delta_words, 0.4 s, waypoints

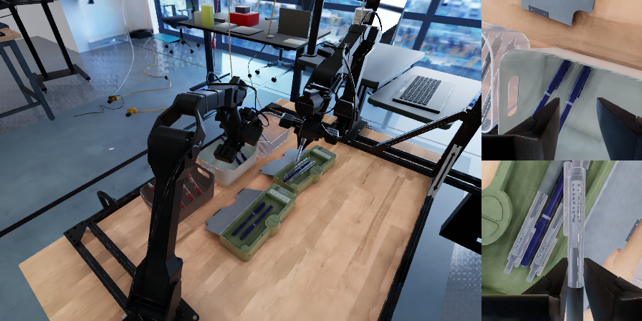R 203 525 705, -20 98 -5, -93 -17 34, 10. L -2 511 684, 20 93 32, -43 38 -82, 24. Camera 629, 0 64 77, 100 0 0

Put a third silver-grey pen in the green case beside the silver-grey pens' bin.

R right 13 down 9 near 23 tipnear 7 cw 14 tipright 2 close 10 L left 17 down 10 away 22 tipaway 3 cw 14 tipleft 7 open 1
